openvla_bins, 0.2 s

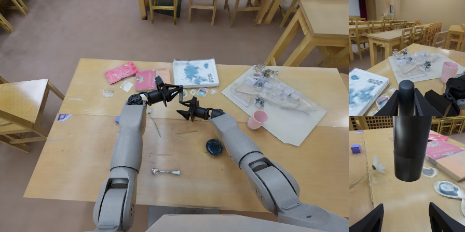R 35 -48 959, -88 -26 39, 42 -81 41, 52. L 22 -129 814, 92 -34 17, 38 79 -48, 18. Base. Head 0 63. Camera 902, -1 -45 -89

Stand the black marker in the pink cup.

126 119 118 133 128 136 153 128 127 127 128 128 128 0 128 128 128 128 128
